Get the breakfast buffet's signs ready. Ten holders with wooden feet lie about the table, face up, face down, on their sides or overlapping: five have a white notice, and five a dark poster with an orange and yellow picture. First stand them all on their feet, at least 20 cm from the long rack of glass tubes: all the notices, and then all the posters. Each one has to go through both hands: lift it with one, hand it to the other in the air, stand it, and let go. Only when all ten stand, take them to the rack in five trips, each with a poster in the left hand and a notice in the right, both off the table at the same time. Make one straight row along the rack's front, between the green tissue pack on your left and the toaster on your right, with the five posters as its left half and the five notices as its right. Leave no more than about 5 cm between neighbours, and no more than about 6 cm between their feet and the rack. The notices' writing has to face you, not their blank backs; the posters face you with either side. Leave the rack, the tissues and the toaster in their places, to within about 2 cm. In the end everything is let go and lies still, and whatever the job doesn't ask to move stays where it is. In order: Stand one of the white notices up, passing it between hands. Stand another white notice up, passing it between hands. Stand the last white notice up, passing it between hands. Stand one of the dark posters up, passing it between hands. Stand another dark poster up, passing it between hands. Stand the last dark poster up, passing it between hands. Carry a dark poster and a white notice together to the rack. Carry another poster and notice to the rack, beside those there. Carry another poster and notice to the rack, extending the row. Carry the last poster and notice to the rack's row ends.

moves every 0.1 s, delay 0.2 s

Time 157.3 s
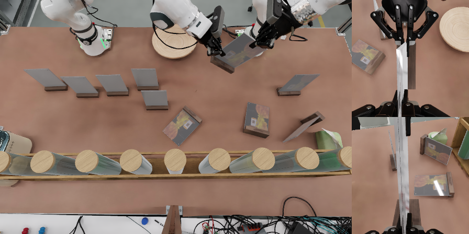C568 R551670391569571486480499402007e400604443 L573651387455589510520499598007e641593495

L497499502
L497499502
L496499501
L496499501
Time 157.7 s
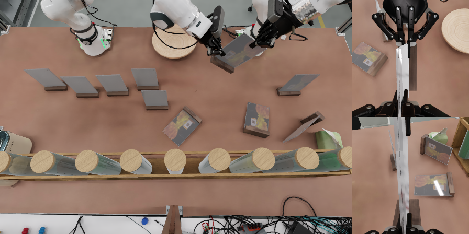C568 R551670391569571486481499402007e400604443 L573651387453588508519502598007e641594497

R501500499501500500540 L496499501
R501500499501500500540 L496499501
R494494500501500500540 L509500501501500498493
R486490501501501500531 L527501500500499495493
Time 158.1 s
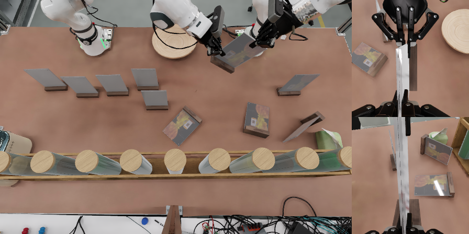C568 R552670391569571486481499402014e400604443 L573651388452587508520501598007e641594497

R477493497502501502532 L545502498500497493493
R470496493502502504519 L559504498499496490493
R465502492502503506514 L564504499498496489493
R463513488503504508514 L565507501498496489493
